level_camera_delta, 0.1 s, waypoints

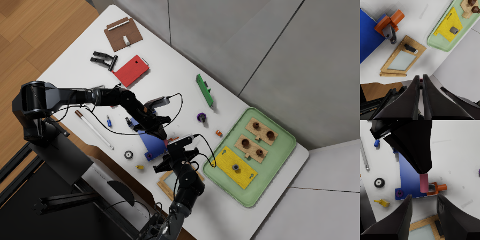R -36 996 104, -32 79 52, 91 10 40, 33. L -66 1020 164, 55 68 -48, 80 -59 8, 5. Camera 1191, 0 98 22, 100 0 0

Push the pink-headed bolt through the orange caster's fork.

R494516510500499500499 L500500499499500500495
